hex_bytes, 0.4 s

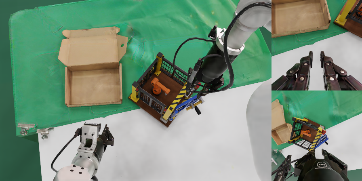R 202 765 254, -20 94 -27, 96 13 -26, 33. L -124 864 152, 6 82 57, 99 0 -11, 17. Camera 988, 0 94 33, 100 0 0

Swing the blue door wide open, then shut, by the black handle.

78B9088097529354DFB6C800800800800800800DBC
